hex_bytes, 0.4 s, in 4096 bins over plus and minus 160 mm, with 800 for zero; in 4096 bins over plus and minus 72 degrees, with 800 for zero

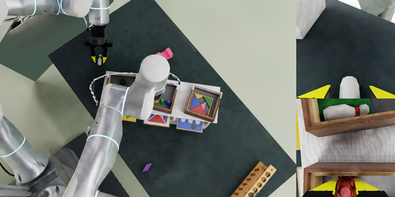R 12 1339 404, -10 99 4, 25 -1 97, 15. L -250 1517 663, -5 67 -74, -100 0 6, 36. Camera 1533, 0 96 29, 100 0 0

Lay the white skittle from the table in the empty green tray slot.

80380C7FE800800800FFF8188047AF8047FF7FB8CA
